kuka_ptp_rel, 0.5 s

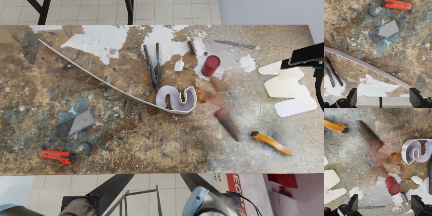R joints 56 -106 102 -100 -76 -22, 469 -383 376, 32 7 -94, 16 98 13, 88. L joints 72 -125 111 -103 -82 -17, 378 352 429, 47 -1 -88, 0 100 -1, 88. Camera 294 -38 682, 25 -1 -97, -1 -100 1

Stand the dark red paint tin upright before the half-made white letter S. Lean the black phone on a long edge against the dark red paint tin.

R: PTP_REL {A1 9.41, A2 18.23, A3 -7.58, A4 -5.00, A5 -5.47, A6 16.25}
